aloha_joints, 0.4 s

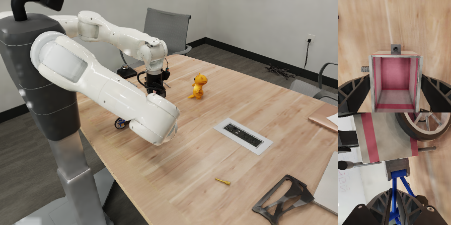R joints -46 -26 -4 -98 134 25 26, 309 -54 71, 22 94 -26, -20 -22 -96, 7. L joints 8 -86 11 -70 -166 30 75, 416 -64 86, 1 0 -100, -14 -99 0, 70. Camera -241 -856 752, 56 59 -58, 72 -69 0
[0.146, -1.497, 0.200, -1.225, -2.901, 0.518, 1.301, 0.88, -0.808, -0.447, -0.078, -1.715, 2.337, 0.429, 0.457, 0.08]

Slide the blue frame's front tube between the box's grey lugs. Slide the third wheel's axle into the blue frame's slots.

[0.146, -1.498, 0.200, -1.225, -2.903, 0.518, 1.301, 0.35, -0.805, -0.443, -0.076, -1.715, 2.334, 0.427, 0.458, 0.28]
